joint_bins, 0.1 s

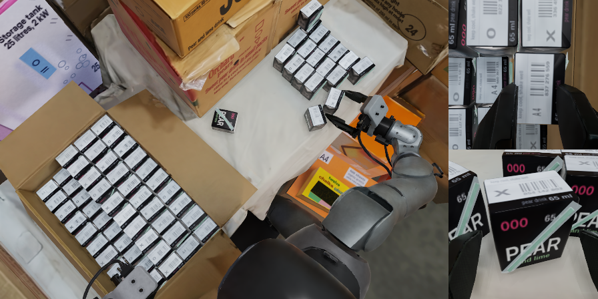R joints 16 -45 20 56 92 -55 65, 109 -401 38, 95 4 -30, 4 -100 0, 65. L joints -78 101 -80 -20 -39 9 -66, 189 177 113, -14 -47 -87, -99 12 10, 23. Camera 155 -19 854, 12 -15 -98, -78 -63 0

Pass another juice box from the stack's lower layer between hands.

128 128 128 128 128 128 128 208 128 128 128 128 128 128 128 56
